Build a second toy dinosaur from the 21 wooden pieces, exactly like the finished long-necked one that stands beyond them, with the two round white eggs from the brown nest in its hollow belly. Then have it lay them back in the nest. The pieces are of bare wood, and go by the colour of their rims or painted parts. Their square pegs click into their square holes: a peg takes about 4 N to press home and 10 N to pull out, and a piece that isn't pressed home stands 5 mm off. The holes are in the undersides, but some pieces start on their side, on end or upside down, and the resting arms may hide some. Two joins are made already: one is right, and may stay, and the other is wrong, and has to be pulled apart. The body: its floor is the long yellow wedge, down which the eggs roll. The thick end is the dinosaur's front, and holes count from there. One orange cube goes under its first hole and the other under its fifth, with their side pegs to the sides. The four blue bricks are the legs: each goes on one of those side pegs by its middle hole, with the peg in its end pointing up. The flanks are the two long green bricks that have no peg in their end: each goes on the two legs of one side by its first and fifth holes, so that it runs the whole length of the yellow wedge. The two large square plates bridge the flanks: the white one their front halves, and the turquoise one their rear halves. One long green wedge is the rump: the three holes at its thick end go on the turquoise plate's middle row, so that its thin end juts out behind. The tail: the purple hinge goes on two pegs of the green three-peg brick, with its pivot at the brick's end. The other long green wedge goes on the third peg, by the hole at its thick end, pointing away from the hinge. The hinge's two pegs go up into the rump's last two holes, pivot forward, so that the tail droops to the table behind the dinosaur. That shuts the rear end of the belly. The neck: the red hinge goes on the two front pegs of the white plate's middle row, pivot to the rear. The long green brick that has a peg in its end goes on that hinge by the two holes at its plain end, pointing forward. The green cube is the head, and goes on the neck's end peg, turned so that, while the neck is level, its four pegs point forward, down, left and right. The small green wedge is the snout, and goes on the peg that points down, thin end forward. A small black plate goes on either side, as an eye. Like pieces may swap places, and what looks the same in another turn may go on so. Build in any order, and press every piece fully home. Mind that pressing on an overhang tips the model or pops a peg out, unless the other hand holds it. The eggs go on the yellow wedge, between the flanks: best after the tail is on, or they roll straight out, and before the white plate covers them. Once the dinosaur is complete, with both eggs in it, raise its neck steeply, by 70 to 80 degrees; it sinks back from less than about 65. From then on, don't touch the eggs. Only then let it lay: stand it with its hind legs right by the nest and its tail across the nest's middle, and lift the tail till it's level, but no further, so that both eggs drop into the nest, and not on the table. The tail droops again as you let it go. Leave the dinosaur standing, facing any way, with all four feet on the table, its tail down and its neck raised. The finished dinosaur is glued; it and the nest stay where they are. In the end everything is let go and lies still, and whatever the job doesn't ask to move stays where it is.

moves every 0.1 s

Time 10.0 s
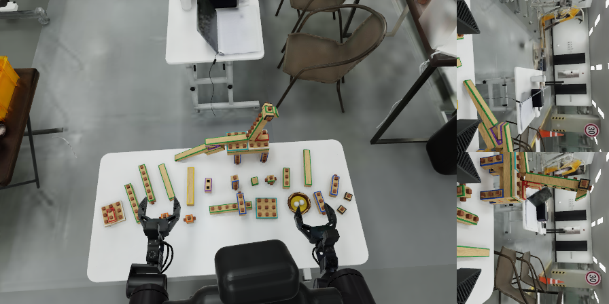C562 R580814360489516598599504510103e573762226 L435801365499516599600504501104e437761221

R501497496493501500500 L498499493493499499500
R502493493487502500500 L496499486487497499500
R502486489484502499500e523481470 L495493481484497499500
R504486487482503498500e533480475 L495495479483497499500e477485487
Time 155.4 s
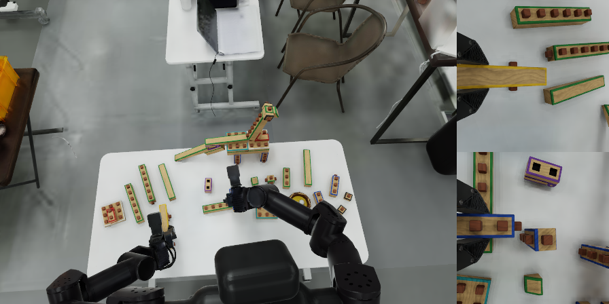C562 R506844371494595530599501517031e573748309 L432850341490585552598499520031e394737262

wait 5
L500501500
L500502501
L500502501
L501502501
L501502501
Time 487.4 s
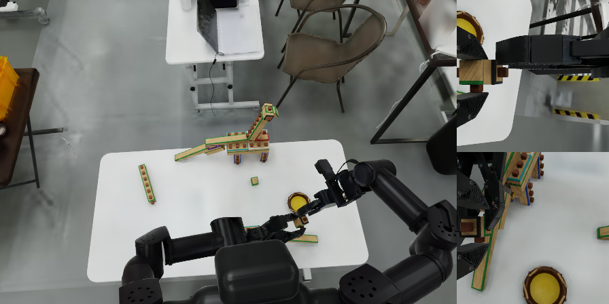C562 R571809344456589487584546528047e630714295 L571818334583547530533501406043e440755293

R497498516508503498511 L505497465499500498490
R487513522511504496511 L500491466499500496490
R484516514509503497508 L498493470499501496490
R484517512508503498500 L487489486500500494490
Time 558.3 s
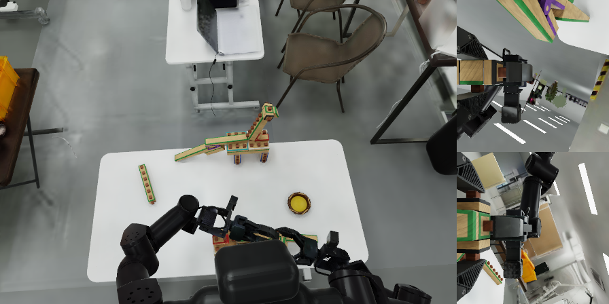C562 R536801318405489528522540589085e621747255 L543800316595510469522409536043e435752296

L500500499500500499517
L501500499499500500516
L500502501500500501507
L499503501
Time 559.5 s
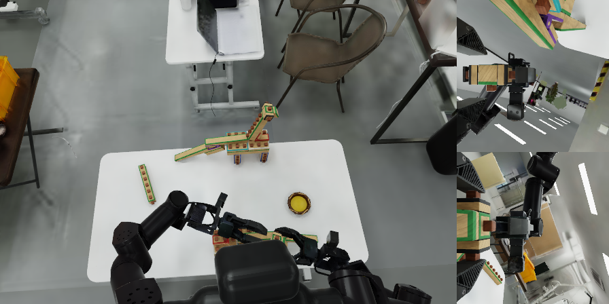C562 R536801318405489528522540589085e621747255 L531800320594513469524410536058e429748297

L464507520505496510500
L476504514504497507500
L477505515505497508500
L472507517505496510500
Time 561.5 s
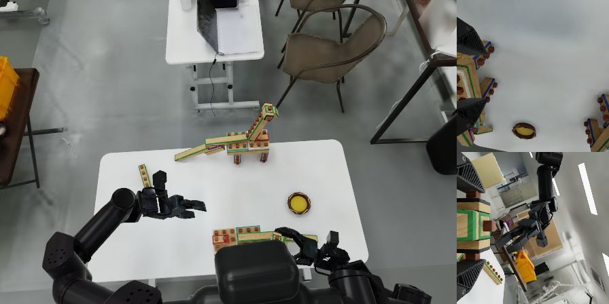C562 R536801318405489528522540589085e621747255 L471816349559580509578441521058e395728283

L469512517505496511500
L467514518506496512500
L467513518506495511500
L467514516505495511500
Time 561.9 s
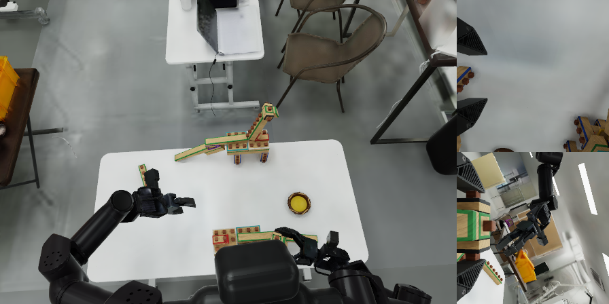C562 R536801318405489528522540589085e621747255 L459821356545587518585452522058e394727281

L467516516505496512500
L468517516506496512500
L468518516506496511500
L468518514505496511500
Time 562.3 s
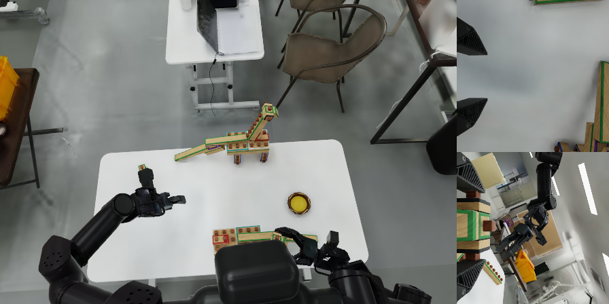C562 R536801318405489528522540589085e621747255 L446828362529592527591464523058e394727280

L467518515505495512500e504509497
L480511509503497507500e503508497
L482511509503497506500
L473514515505496509500
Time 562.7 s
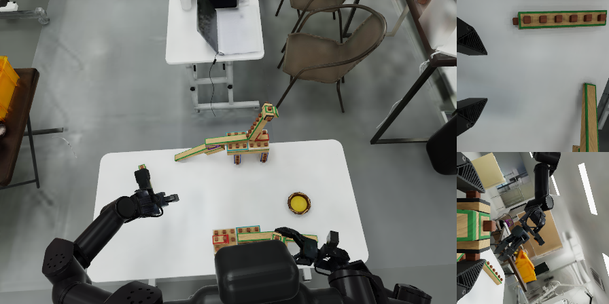C562 R536801318405489528522540589085e621747255 L438832366519593532593473525058e395730280

L468517516505495511500
L480512507503497507500
L481511508503498507500
L473514513505497510500
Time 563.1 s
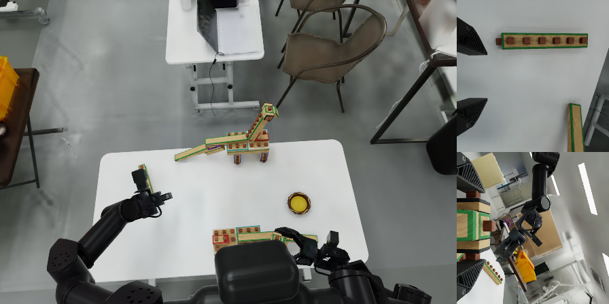C562 R536801318405489528522540589085e621747255 L427838371504592539595484528058e397732281

L470516514505496511500
L481512507503497507500
L484510506502497505500
L483509508503498506500
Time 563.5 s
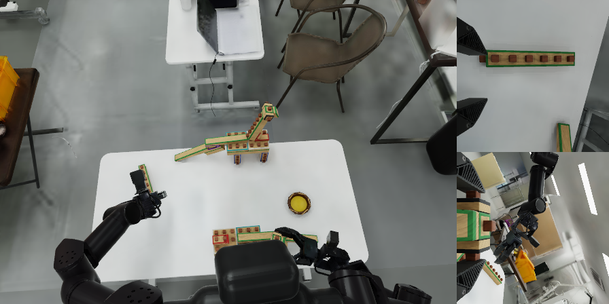C562 R536801318405489528522540589085e621747255 L419842375493590543595492531058e399735282

L483508507502498506500
L487507505502498504500
L488505505502498504500
L491504504501499503500
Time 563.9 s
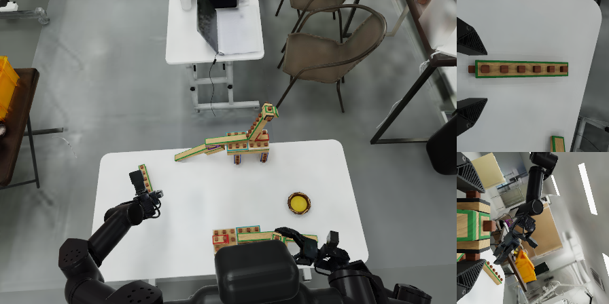C562 R536801318405489528522540589085e621747255 L415845377488589545594497533058e401737283

L492504503501499503500
L491503504502499503500
L491503504502499503500
L491504503501499503500
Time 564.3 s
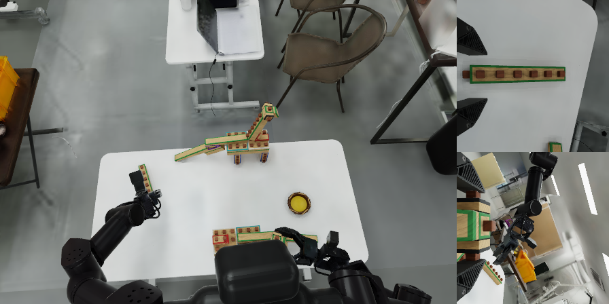C562 R536801318405489528522540589085e621747255 L413846378485587546594499533058e402738283

L494502502
L497500502
L497499502
L497499502
L496499502
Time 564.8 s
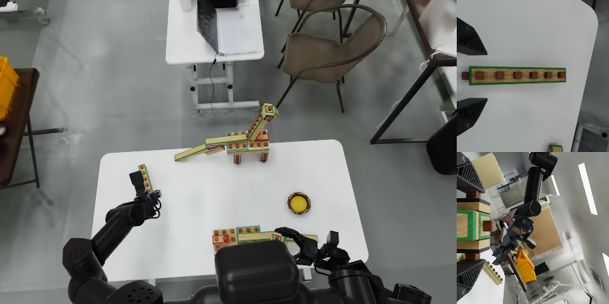C562 R536801318405489528522540589085e621747255 L412847378484587546594500533058e403738283

L496499502
L498499501
L498498501
L498499501
L498499501
L498499501
L498499501
L498499501
L498499501
L498499501
hold
L497510507
L495519511501499500500
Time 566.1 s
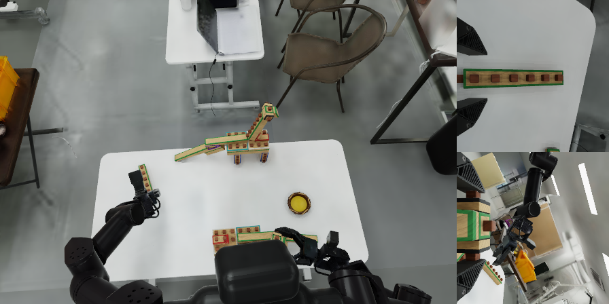C562 R536801318405489528522540589085e621747255 L410849380483587547594501534059e404739285

L498521511
L499517509
L500511508
L500509506
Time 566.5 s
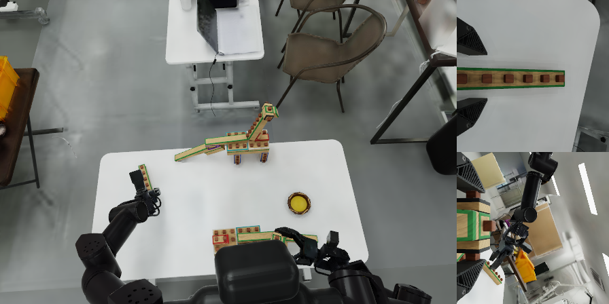C562 R536801318405489528522540589085e621747255 L409855383482587547594500535059e411742289

L500509505
L500508503
L501507503
L501507504
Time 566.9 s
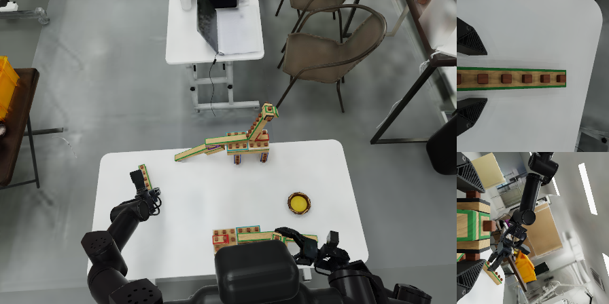C562 R536801318405489528522540589085e621747255 L408858385482587547594500535059e415744292

L501507504
L501505503
L501503501500500499460
L501501501500500499460
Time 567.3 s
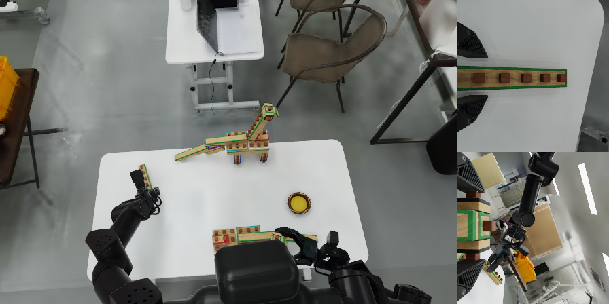C562 R536801318405489528522540589085e621747255 L408859386483587547594500535041e417744293

L501500500500500500460
L502500500500500500468
L502501500500500500470
L501501500500500500470
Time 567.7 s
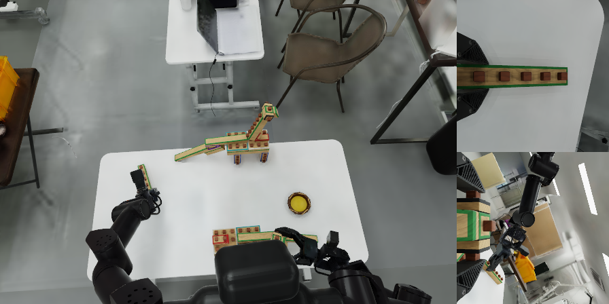C562 R536801318405489528522540589085e621747255 L408859386482587547594500535031e417744293

L501500500500500500470
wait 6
L503486491500499500490
L507471483500498500490
L510477474501497499490
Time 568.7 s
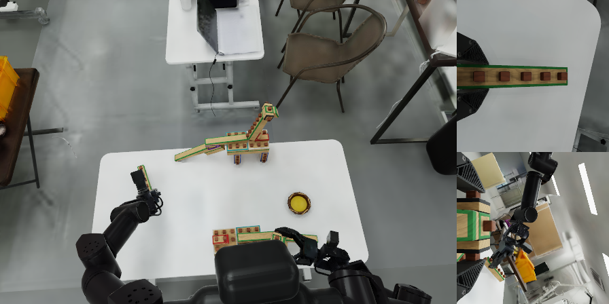C562 R536801318405489528522540589085e621747255 L410853382481586547593501537031e409742288

L513491469501497499490
L516501462499498499490
L511501474
L510501476499498499490
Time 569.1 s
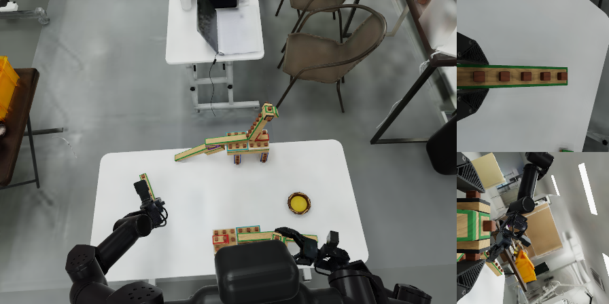C562 R536801318405489528522540589085e621747255 L415851370480586546592500540031e403741279

L512499472500496499490
L517501464499497499490
L511503474
L511502475500498499490e497505483
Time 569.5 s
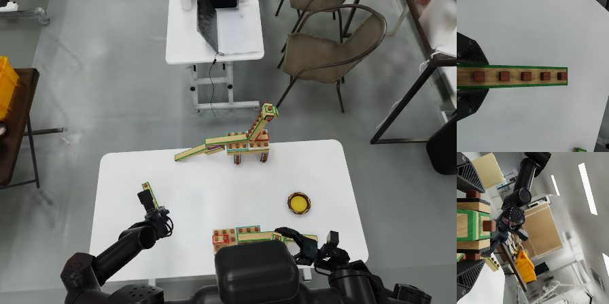C562 R536801318405489528522540589085e621747255 L420851360478587545590500543031e400742272

L512500471500496500490e497506479
L517503462499496499490
L511503474
L510502475499498500490
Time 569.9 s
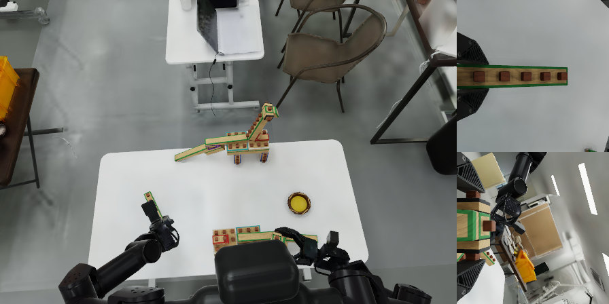C562 R536801318405489528522540589085e621747255 L425851349476587544588500548031e400743266

L511500471500497500490
L518502463499498499490
L511504472
L511505474499498499490
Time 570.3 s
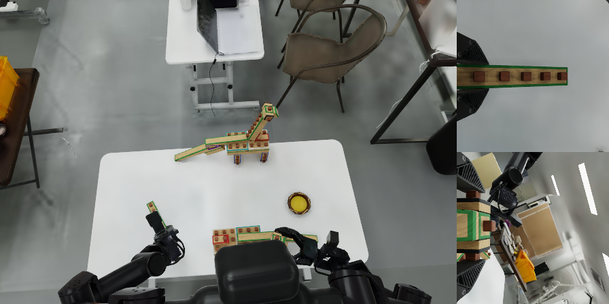C562 R536801318405489528522540589085e621747255 L430851339475587543586500551031e399744261

L510503474500497500490
L514506469499498500490
L513506475
L508504486
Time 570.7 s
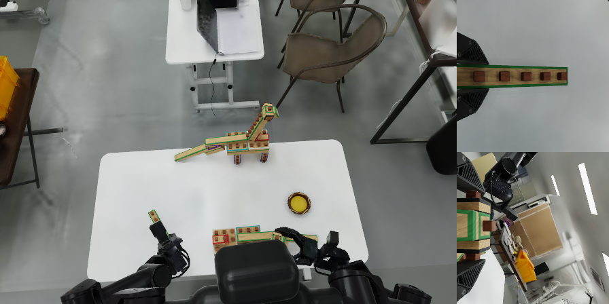C562 R536801318405489528522540589085e621747255 L434852330474587542585500553031e400746257

L505507491499499499490
L504509494
L504511494
L503510495
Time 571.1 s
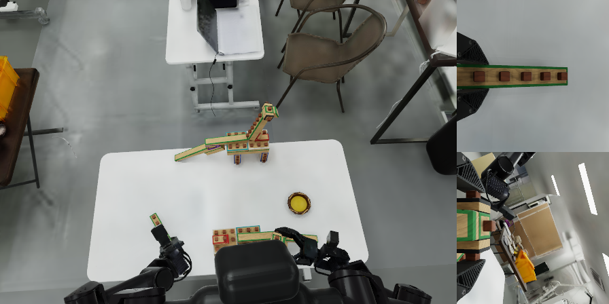C562 R536801318405489528522540589085e621747255 L435856327474587541584500554031e402748256

L502508496e506506494
L502507497e506506494
L501508498
L501508499
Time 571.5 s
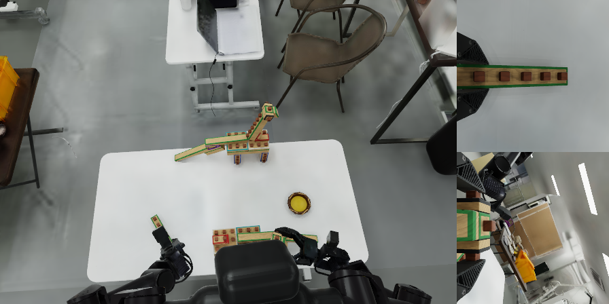C562 R536801318405489528522540589085e621747255 L436858326474587541584500554031e403749255

L501505500
L501503501
hold
hold
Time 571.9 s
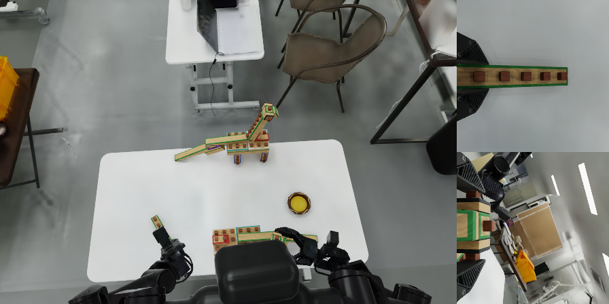C562 R536801318405489528522540589085e621747255 L436859326474587541584500554031e404750255

hold
L500500500500500500517
L500500500500500500517
L505482492500500500515
L510464483500500500507
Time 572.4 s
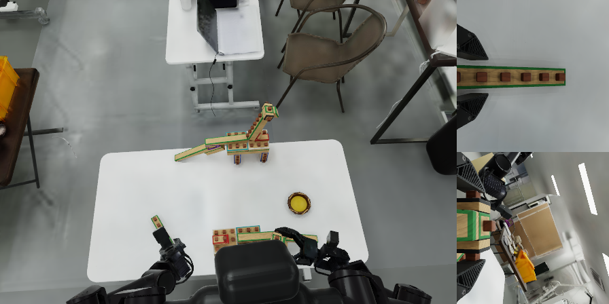C562 R536801318405489528522540589085e621747255 L436857325473587541584500554046e403749254

L501470500505500502512
L489485518510500505511
L484493522509500506508
L488499518507500505500
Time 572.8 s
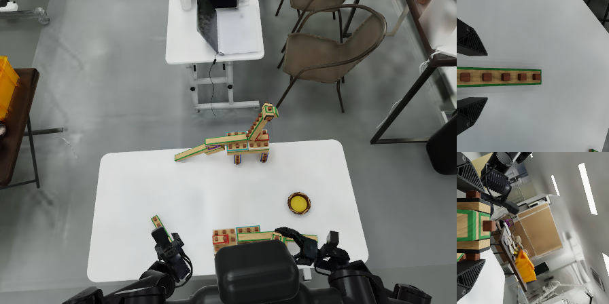C562 R536801318405489528522540589085e621747255 L434848329468581550584500554057e401747253

L490500518506500504500
L492502515505500503500
L493501513504500502500
L495502510503500502500
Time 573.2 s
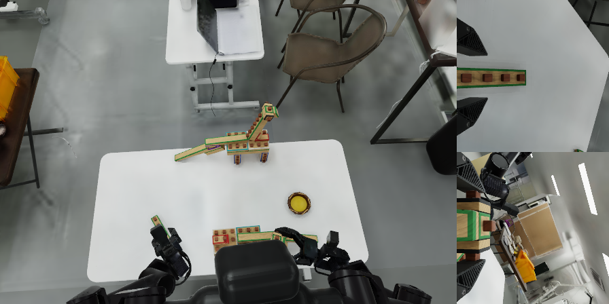C562 R536801318405489528522540589085e621747255 L429848336464575556584500554057e403749254

L496500509503500501500
L497500508503500501500
L496500508
L497501508502500501500
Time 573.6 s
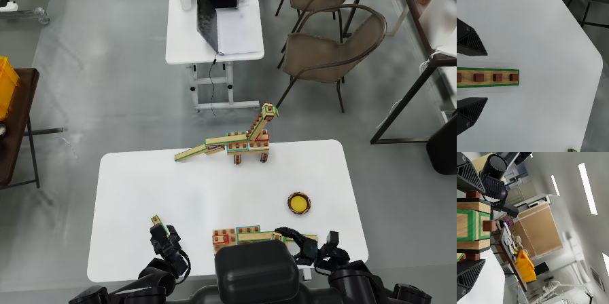C562 R536801318405489528522540589085e621747255 L428848338463572558584500554057e404750255

L496500508503500501500e505505498
L498500505
L499502500
L501502499
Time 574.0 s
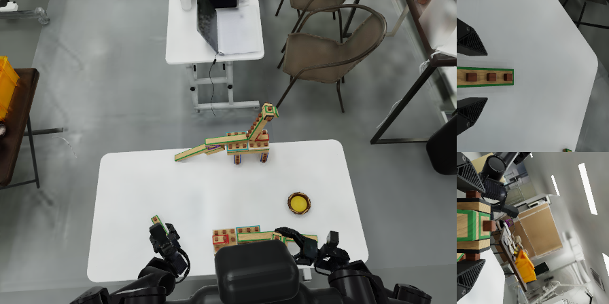C562 R536801318405489528522540589085e621747255 L427848340462571560584499554057e405751254

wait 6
L496508508
L492515513499499501500
L490515515
L494511514
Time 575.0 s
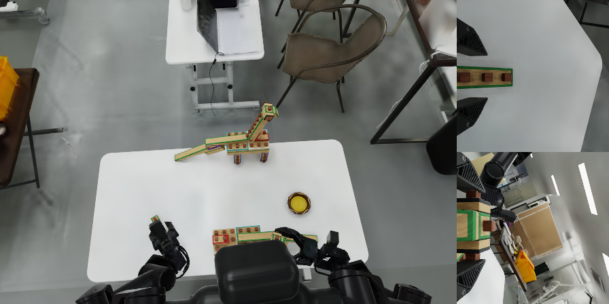C562 R536801318405489528522540589085e621747255 L424854344461571559584500554057e408753256

L495508510
L496506509
L496506508
L496505507
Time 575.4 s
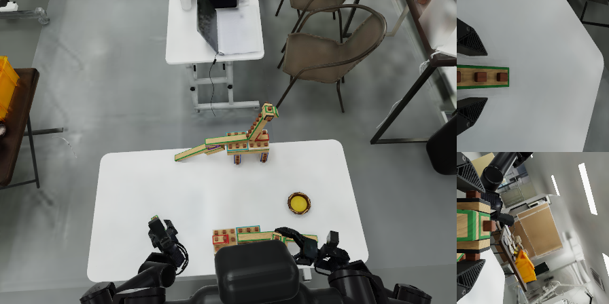C562 R536801318405489528522540589085e621747255 L423857347461571559584500555057e410755258

L497504506
L497504506
L497504506
L498503505
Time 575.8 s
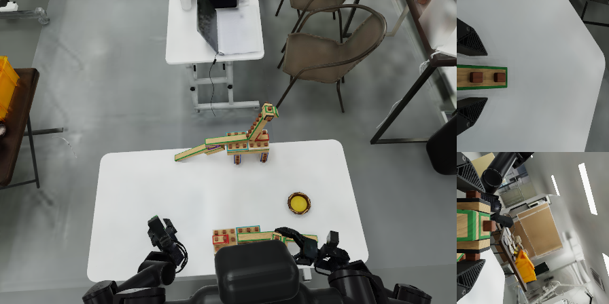C562 R536801318405489528522540589085e621747255 L422858348461571559584500555057e412756259

L499501504501500500460
L500500502501500500460
L499499501500500500460
L500500501500500500470
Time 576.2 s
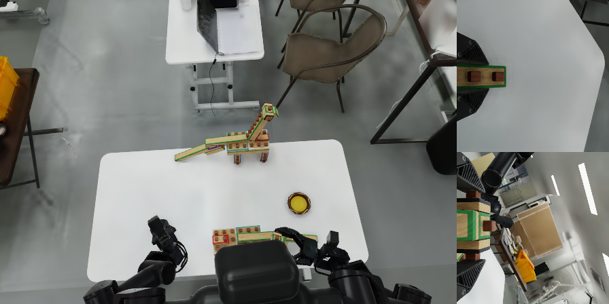C562 R536801318405489528522540589085e621747254 L421859349461571559584500554031e412756259

L500499501500500500470
L500499501500500500470
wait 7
R485500498506502499490 L503487499499499497490
R470499496512503497490 L507474498497499495490
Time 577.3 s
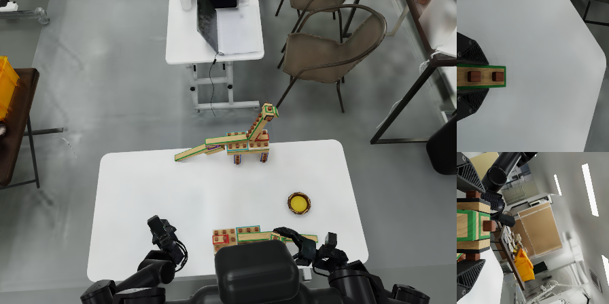C562 R532801318405489529524533591085e619749254 L423856348463573558583499555031e410754259

R474498496509502499490 L505476500498500496490
R475499497509503500490 L508487499497499493490
R468500497512504498490 L514494496495498489490
R468497497511503499490 L514493498495498489490
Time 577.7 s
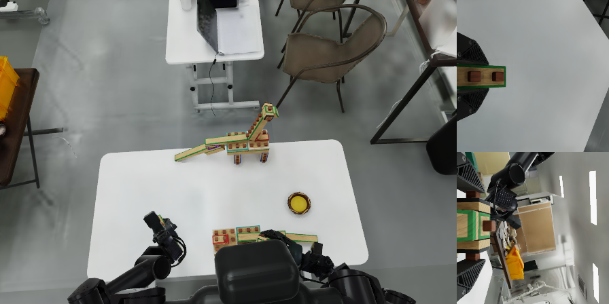C562 R522801315406487530527520594085e612754253 L427851347470579553582493557031e404750259

R470497498512504499490 L514495497495498490490
R467498499514505498490 L516496497495498488490
R469497499512504499490 L515496499495499489490
R470497500511504499490 L512496499495499490490
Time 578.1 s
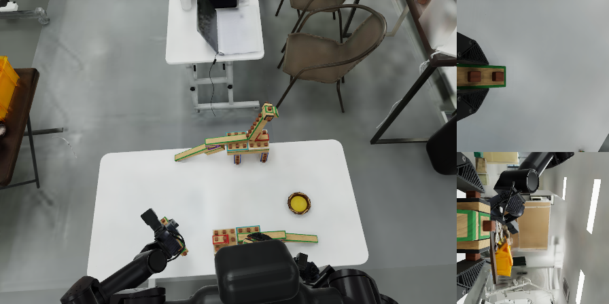C562 R509800313407484532532503595085e603760251 L433850345482587545579485560031e401747259

R467497500513504498490 L515496499495498489490
R470496500512504499490 L513495499496498490490
R470497502512504499490e466512496 L514495499495498489490
R467497501513504498490e463511497 L515496498494498488490
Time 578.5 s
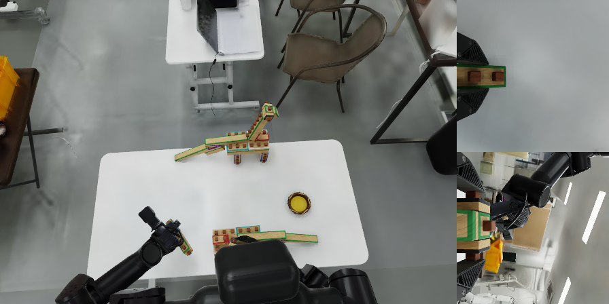C562 R497800310407481532535484592085e592765250 L439850343495593537574478564031e400745259

R470496502511505500490 L513496501496498490490
R471496502510505500490 L512496500496498491490e500500499
R467497503511505499490 L514497498495498490490
R465493505512505499490e478504510 L515498498495498489490
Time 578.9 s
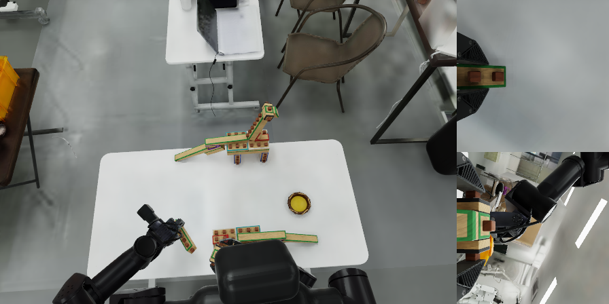C562 R482799309409477534540466585085e578768250 L447848342511595530568471568031e399744260

R466491511507503500490e486503513 L514499497495498489490
R465488513504500500490 L513497498495498489490
R464487513 L513497499495498490490
R477490509 L507498501497498494490
